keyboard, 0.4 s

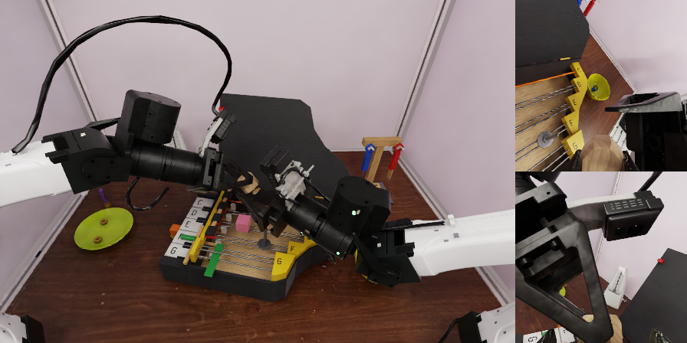R -10 324 375, -78 -10 62, 62 -26 74, 68. L -30 323 383, 87 44 23, 48 -63 -62, 30. Camera 630, 0 62 78, 100 1 0

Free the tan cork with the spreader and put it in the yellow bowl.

R> a5 r1 w4 L> x30
